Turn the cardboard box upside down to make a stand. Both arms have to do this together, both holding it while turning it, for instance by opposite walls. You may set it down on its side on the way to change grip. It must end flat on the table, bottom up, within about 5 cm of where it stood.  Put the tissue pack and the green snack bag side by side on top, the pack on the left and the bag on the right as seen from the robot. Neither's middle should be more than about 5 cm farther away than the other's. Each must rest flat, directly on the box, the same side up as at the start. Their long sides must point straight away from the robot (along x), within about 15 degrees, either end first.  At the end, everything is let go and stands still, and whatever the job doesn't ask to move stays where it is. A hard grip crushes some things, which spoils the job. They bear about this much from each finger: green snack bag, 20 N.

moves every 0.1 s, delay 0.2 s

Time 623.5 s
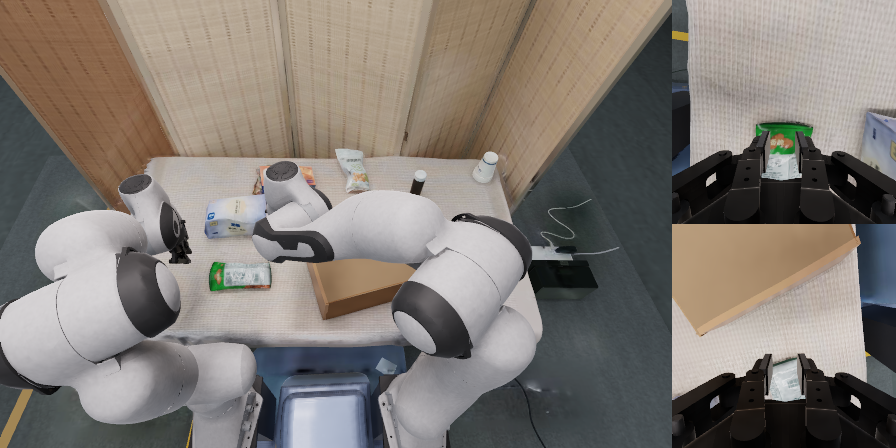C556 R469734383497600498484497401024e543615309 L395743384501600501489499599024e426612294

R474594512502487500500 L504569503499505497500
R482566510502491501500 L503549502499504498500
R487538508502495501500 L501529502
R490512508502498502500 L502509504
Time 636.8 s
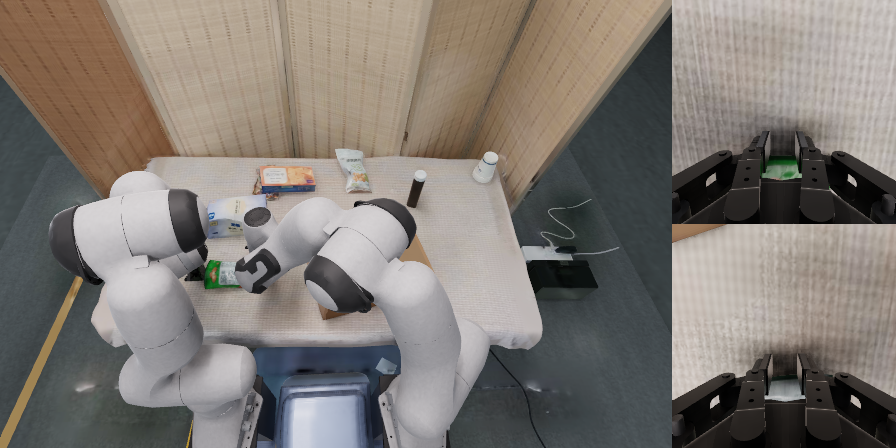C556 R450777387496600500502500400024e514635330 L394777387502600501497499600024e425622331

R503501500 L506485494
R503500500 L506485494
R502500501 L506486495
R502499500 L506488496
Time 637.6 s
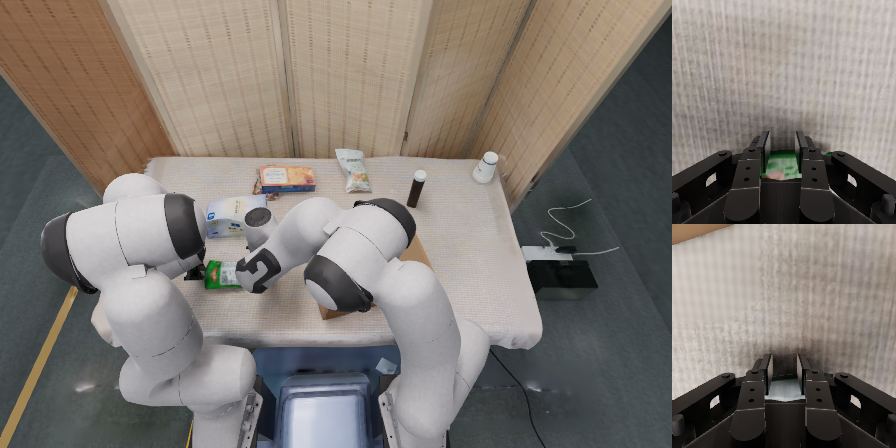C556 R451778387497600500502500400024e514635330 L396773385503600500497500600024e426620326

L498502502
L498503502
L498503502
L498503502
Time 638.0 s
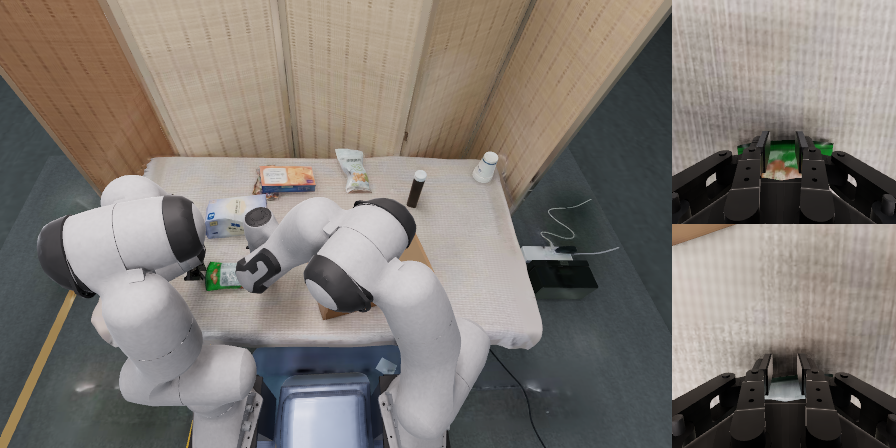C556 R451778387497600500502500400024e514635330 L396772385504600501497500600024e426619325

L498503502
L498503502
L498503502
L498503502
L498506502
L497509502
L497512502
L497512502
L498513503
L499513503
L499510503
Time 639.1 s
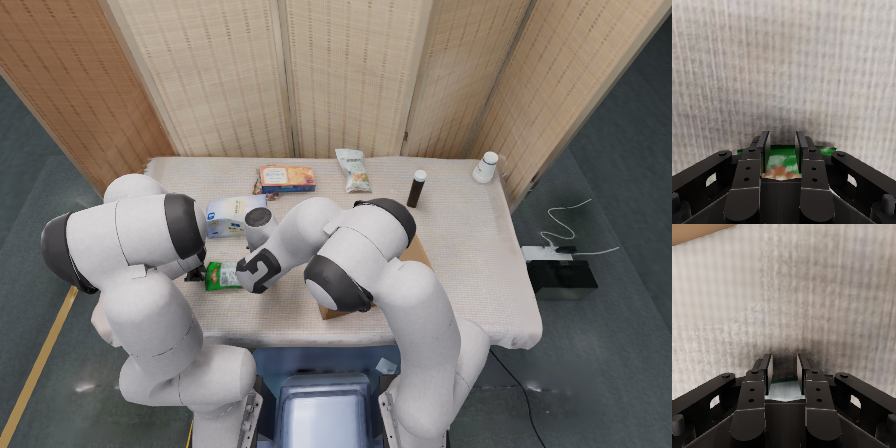C556 R451778387497600500502500400024e514635330 L396774385503600499498501600024e426620327

L498507503
L498505503
L498504503
L498505502
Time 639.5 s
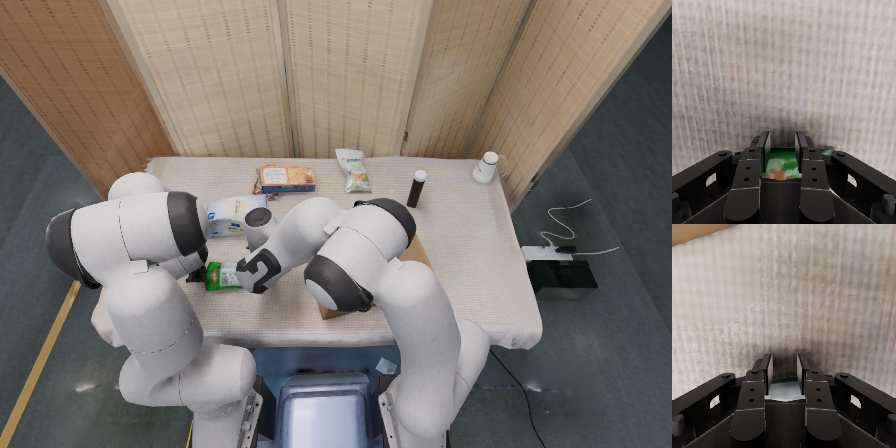C556 R451778387497600500502500400024e514635330 L396776385503600499497501600024e426621329

L498505502
L498505502
L498504501
L498503501
hold
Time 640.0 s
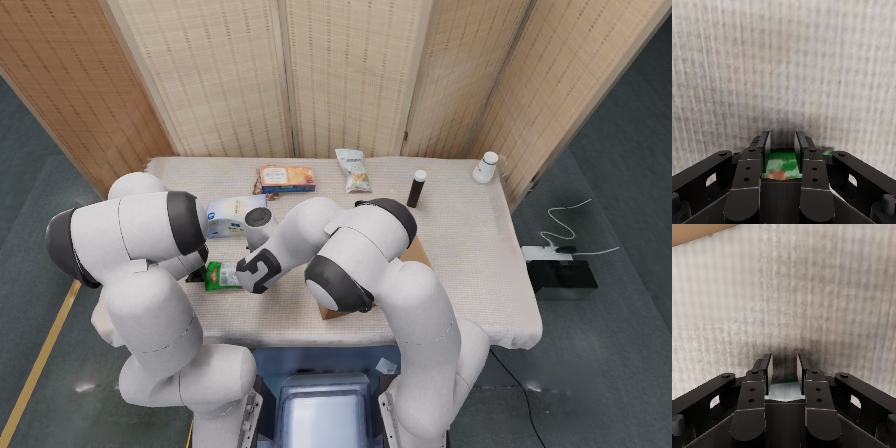C556 R451778387497600500502500400024e514635330 L396776385503600500497500600024e425621329

hold
L502497501
L502496500
L502496500
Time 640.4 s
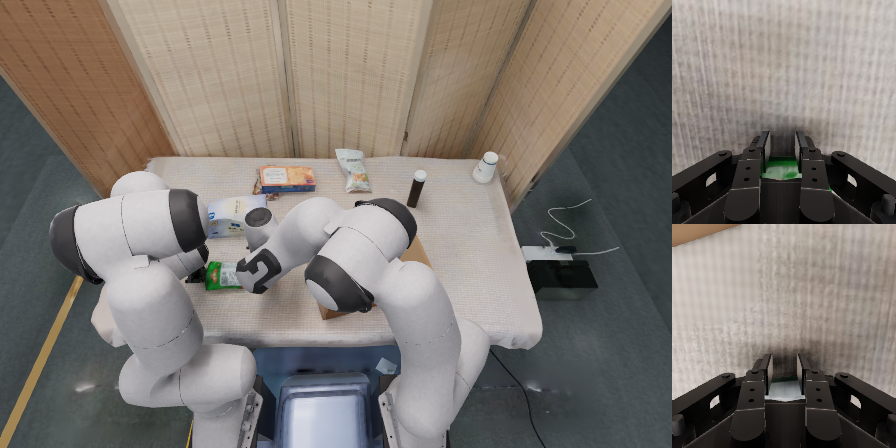C556 R451778387497600500502500400024e514635330 L395778385503600500497500600024e425622331

L502496500
L502496500
L502496500
R497501501 L503497499
R495501501 L505498499
R492501501 L508498499
R489501501 L511498499
R490501502 L510498499
R490501503 L508498498
R491501503 L507498497
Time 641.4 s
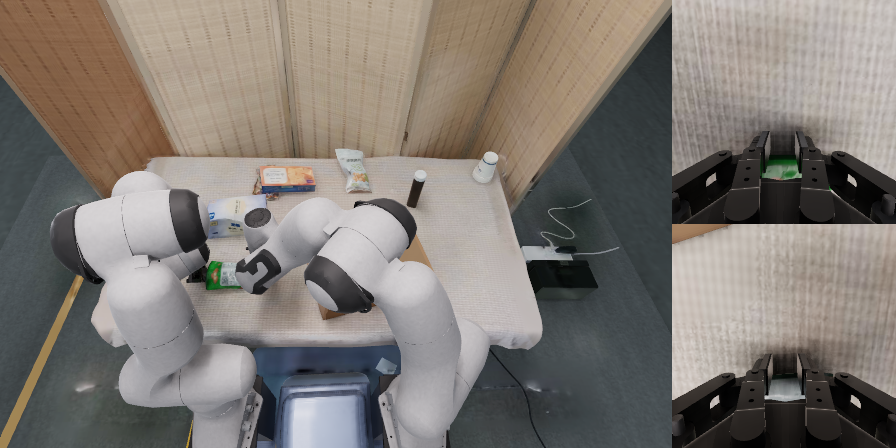C556 R451778386497600500503500400024e514635330 L396778386503600500498500600024e425622331

R491500504 L507498497
R491500504 L507498497
R492501504 L507498497
R492501504 L506498497
R492502504 L506498496
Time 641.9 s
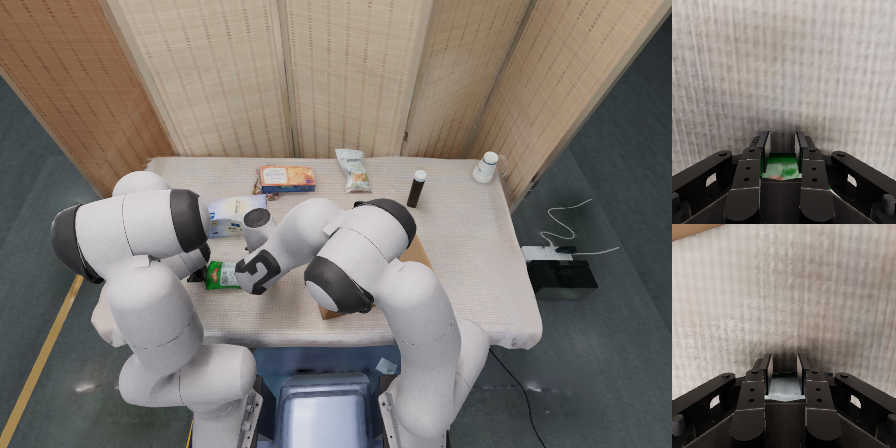C556 R451778386497600500503500400024e514635329 L396778386503600500498500600024e425622331

R493502503 L506498496
R493503503 L506498496
R493503503 L506499497
R493502502 L505499498
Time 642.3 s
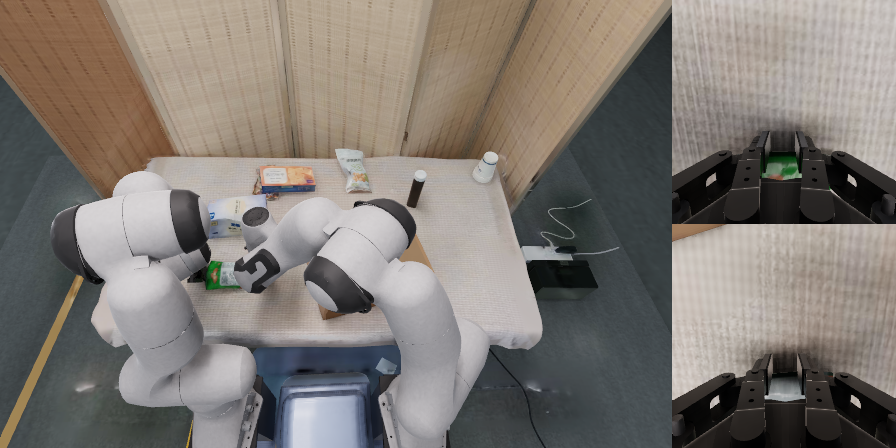C556 R450777386498600499503499400024e514635330 L397778386503600501497499600024e425622331

R492501502 L504500498
R492500502 L504501498
R493500502 L504501498
R493500502 L505501498
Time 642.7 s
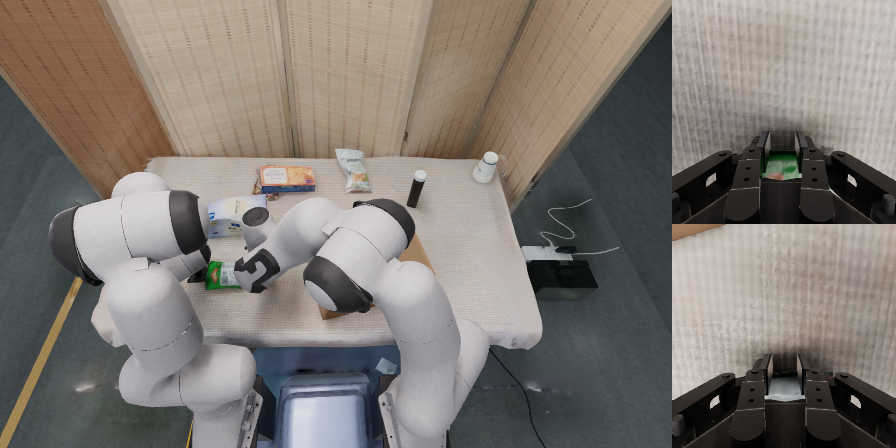C556 R450778387498600499503499400024e513635330 L397777386503600501497499600024e426622330

R493500501 L505501498
R493500501 L505501498
R493500501 L505501498
R493500501 L505501498
R493500501 L505501498
R490500501 L507501498
R488500501 L509501499
R488498501 L509500498
R488497501 L509498498
R488490501 L508492498
R488484501 L508486498
R488475501 L508478497
R489468500 L509472496497502498500
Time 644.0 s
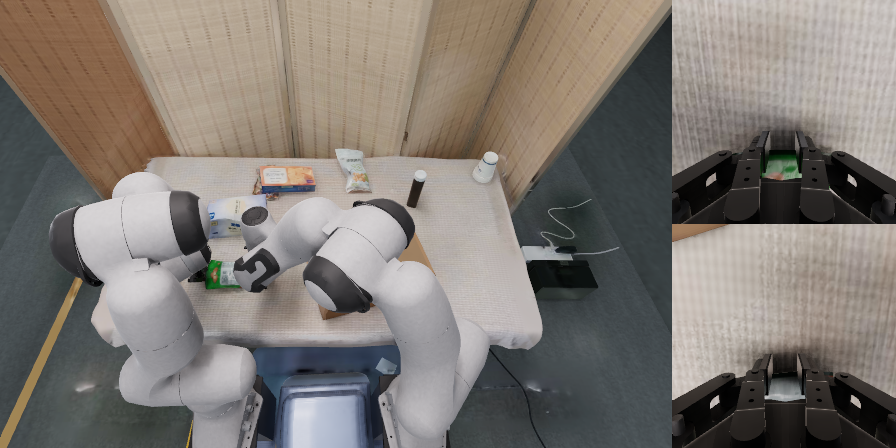C556 R450777387499600499503499400024e513635330 L397776386502600502496498600024e426621329

R490469498 L510476495497502498500
R490473497501501503500 L510483494497502498500
R490483496501501503500 L510495493497502499500
R491492495501501503500 L510505492496502499500
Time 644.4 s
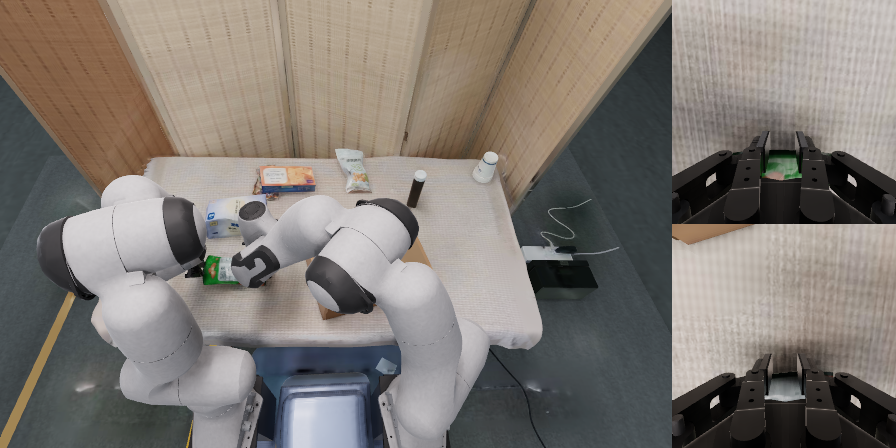C556 R450773388499600499503499400024e514634329 L397770387503600503495497600024e426618323

R491495495501501503500 L510508493496502500500
R490495495501501503500 L509508494496503500500
R490494496502501503500 L509507495496503500500
R489494496502501503500 L508507495496503500500
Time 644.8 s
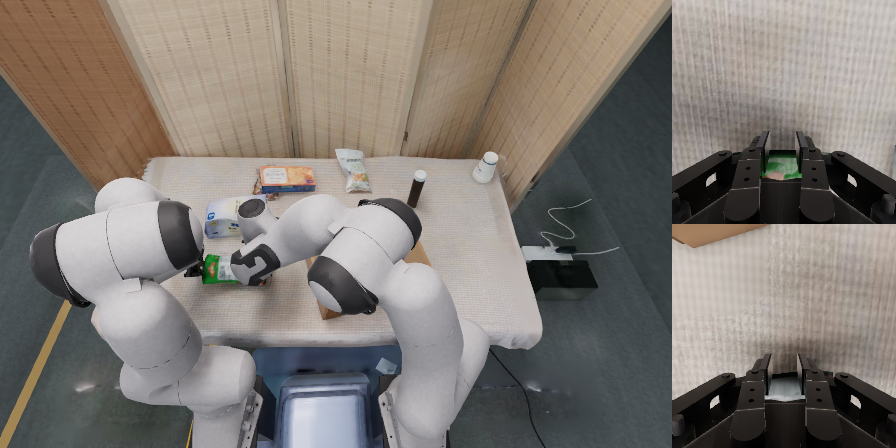C556 R450772388500600498503498400024e515633328 L397768387503600503495497600024e426617320

R489494496502501503500 L508507496496503500500
R489494496502501503500 L508507496496503500500
R489494496502501503500 L508507496496503500500
R489494496501501503500 L508507496496503500500
R489494496501501503500 L508507496496503500500
R489494496501501503500 L508507496496503500500
R489494496501501503500 L508507496496503500500
R489494496501501504500 L508507496496503500500
R489494496502501504500 L508507496496503500500
R489485496502501504500 L508498496496503500500
R489476496502501504500 L508489496496503500500
R489458496502501504500 L508472496496503500500
R490442496501501503500 L509455496497503499500
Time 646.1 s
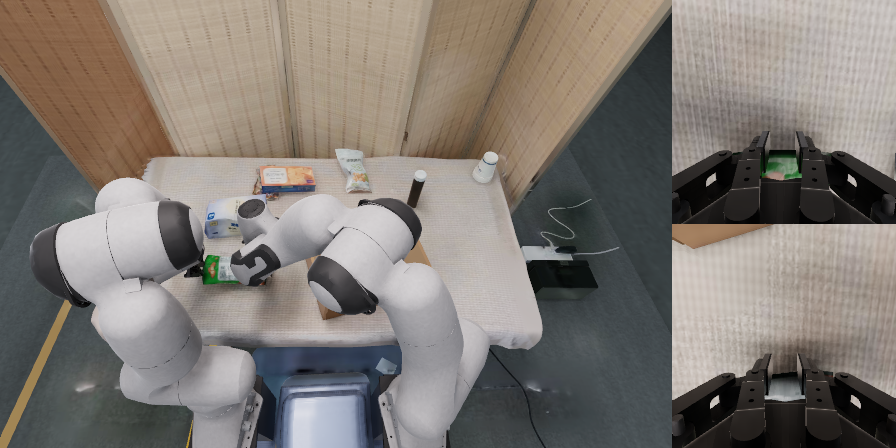C556 R450772388500600498503498400024e516633328 L397768386503600503495497600024e426617319

R494433495502503503500 L513447498497504498500
R497430494502504504500 L516444499498505498500
R505439491502508504500 L524451501498508499500
R511450487502510504500 L531460502497511499500
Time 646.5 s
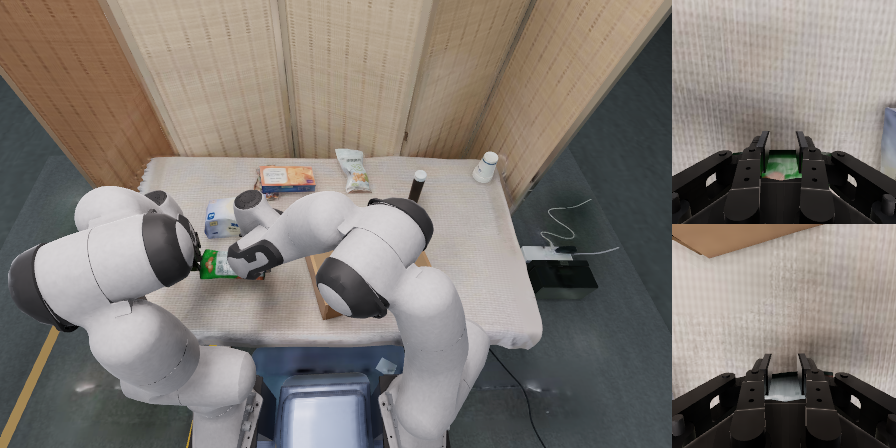C556 R451761388501600498503498400024e520628325 L398758387503600502496498600024e425614310

R519462484502513504500 L539473504497514500500
R524471482502514503500 L545481506496516500500
R526477482503515503500 L549489508496517500500
R526480482503516504500 L550492509495518500500
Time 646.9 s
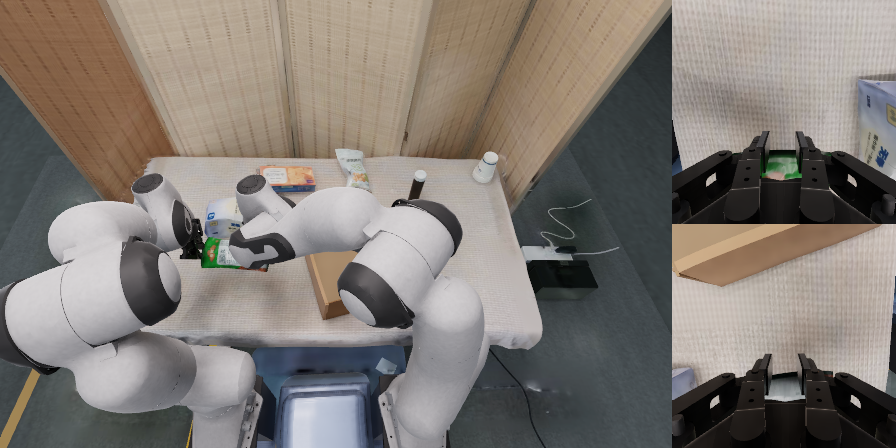C556 R457748387502600498494498400024e528622319 L404745390506600504504496600024e425612297

R525482482503516504500 L550495509495519500500
R525483483503516504500 L551496510495519499500
R524484485503516504500 L551499510495519498500
R525486487503516504500 L552501510495519498500
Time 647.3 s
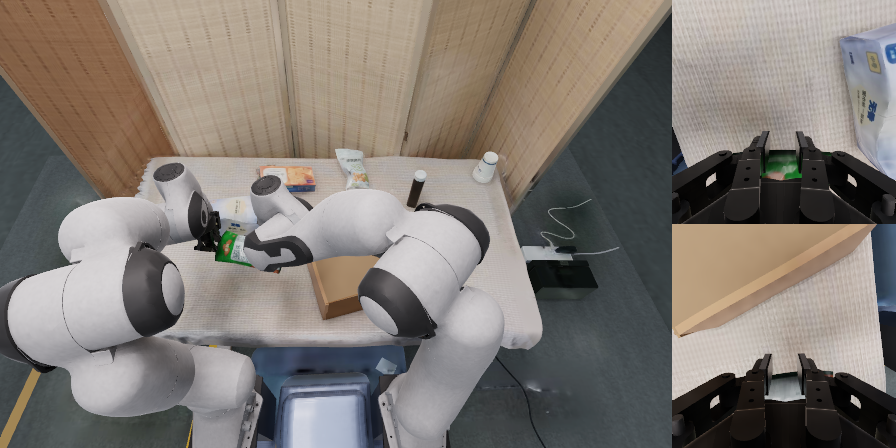C556 R468745384504600497479498402024e535618314 L416741394506600503519496598024e427612296

R525487489504516504500 L553505510495518498500
R526488490504516504500 L554508511494518498500
R525488491504517505500 L555511511493518498500
R525487492504517505500 L554513512493518498500
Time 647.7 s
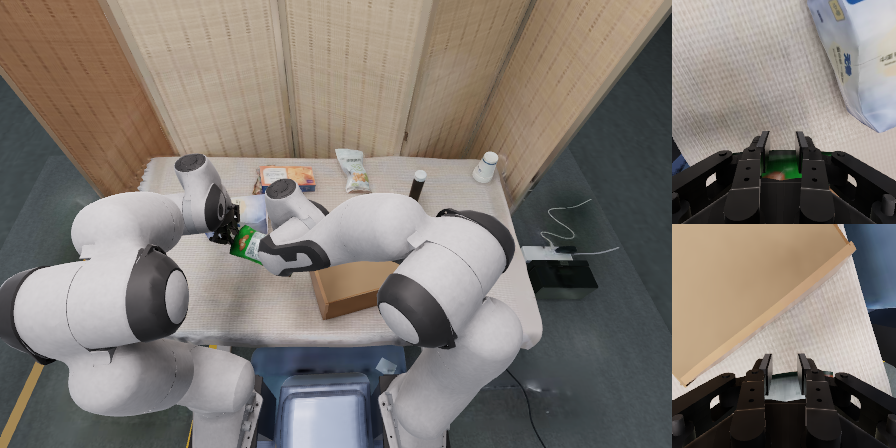C556 R478744380506600496464499407024e542615310 L429738399507600503535495594024e428612297

R525487494505517505500 L555514512492518499500
R524487495505516505500 L555515512492518499500
R524487495505516504500 L556515511492518499500
R524487496505516504500 L556515510492518499500
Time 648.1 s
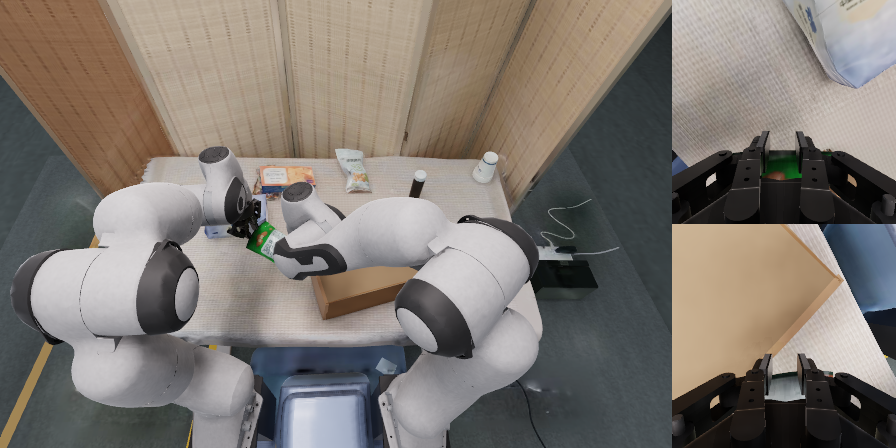C556 R488744377507600495449499414024e548614306 L443737403508600501550495587024e431613302

R524487497505516504500 L556515510492518499500
R524487497505516504500 L557515509492517499500
R516487500505512505500 L542515505493513499500
R516487501505512505500 L543515504492513499500
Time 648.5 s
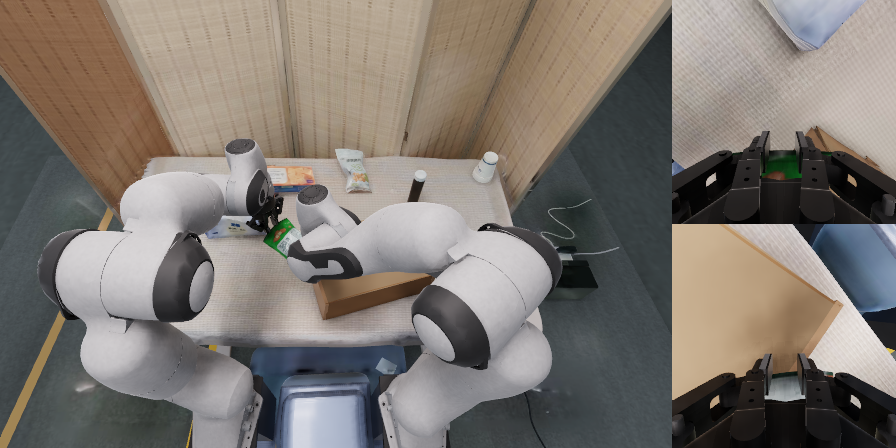C556 R497744374507600493436500423024e553613303 L457737408508600498563496577024e435614308

R517488501505513505500 L544515504492513499500
R512488502505510504500 L536515502492511499500
R516488502505511504500 L541515502492512499500
R518489502505513504500 L545516503492513499500
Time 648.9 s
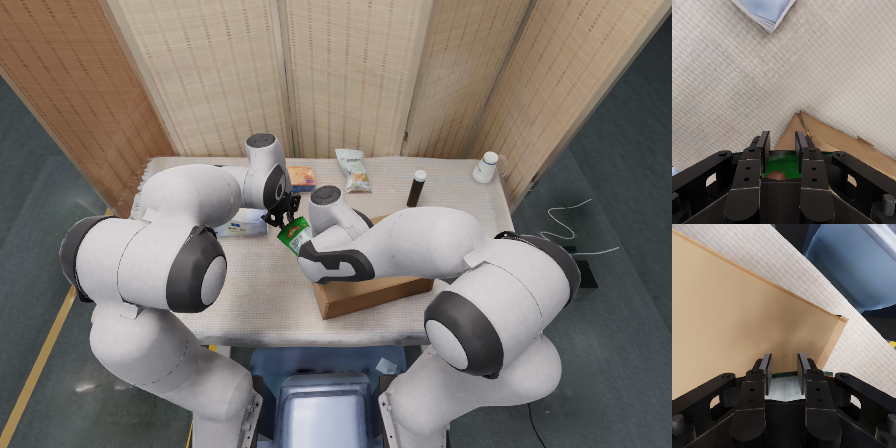C556 R504744373507599492428500431024e557612300 L468737411508600496572496569024e438615313

R514489504505511504500 L537516501493511499500
R517489504505512504500 L542516501492512500500
R519489504505513504500 L545516501492513500500
R515489504506510504500 L537516500492510500500
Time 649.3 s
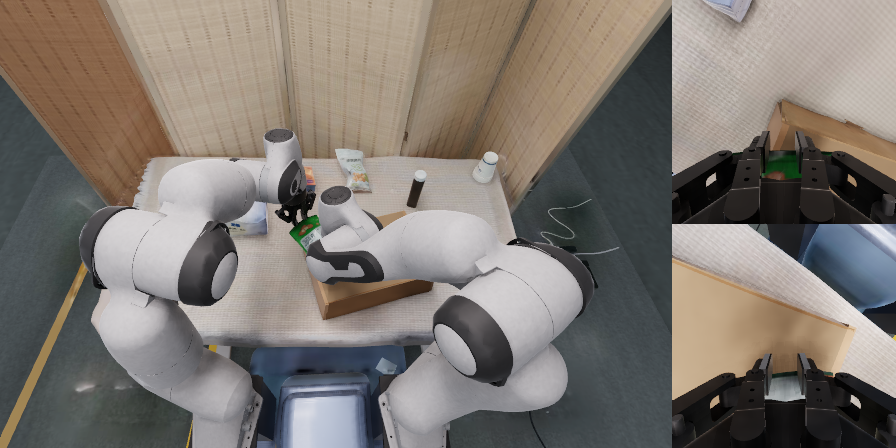C556 R509744371507599491421500439024e559612297 L478737413508600495579496561024e441616317

R517489505506511504500 L541516500492511500500
R519489505506512503500 L544517500492513500500
R514489505506510503500 L537517499492511500500
R517489505505511503500 L541517499492512500500
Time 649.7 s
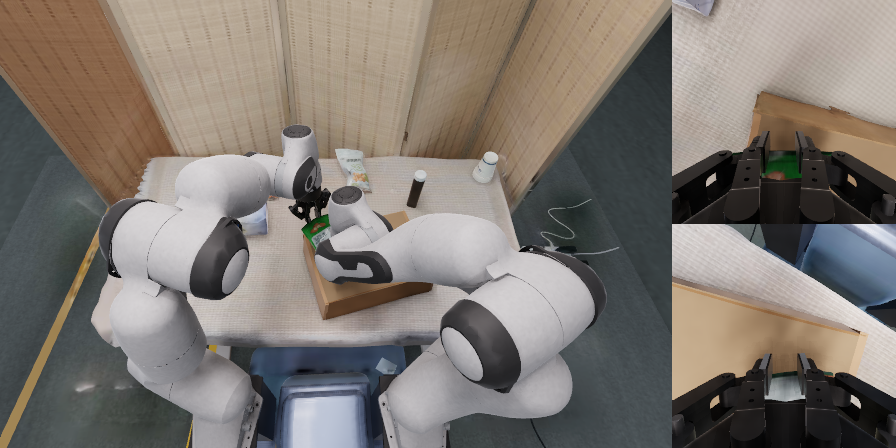C556 R515744371507599490415500448024e562612295 L488736416508599493585497553024e445618321

R518489506505513504500 L543518499491513501500
R514490507506511504500 L535517498492510501500
R517490507506512504500 L539518499492511501500
R519490508506513504500 L542518498492512501500
